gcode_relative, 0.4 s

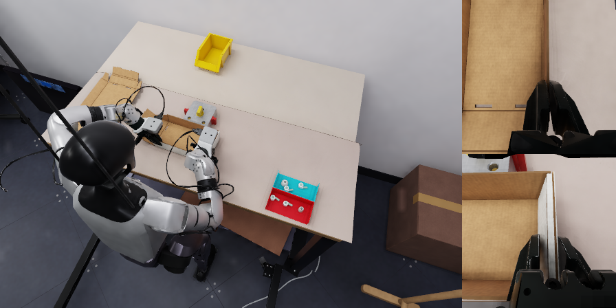R 333 -78 27, 67 5 -74, 2 -100 -5, 16. L 283 99 40, 2 -58 -82, -100 -2 -1, 3. Camera -145 -360 937, 46 19 -86, 38 -92 0

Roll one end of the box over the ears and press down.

T1 G91 G1 X0.2 Y-1.6 Z-0.9 A0.1 B-0.1 C-0.1 S0.0
T2 G91 G1 X0.2 Y-0.9 Z0.1 A-0.1 B-0.1 C-0.1 S0.0
